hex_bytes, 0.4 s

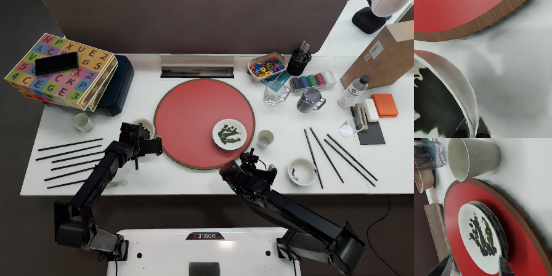R 157 886 298, 20 64 74, -19 77 -61, 36. L -252 939 373, -2 89 46, 5 46 -89, 6. Camera 1024, 1 92 39, 100 -1 0

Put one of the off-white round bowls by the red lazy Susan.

AD08A987F6938EB917A59A9691674D7F68C199AFFF
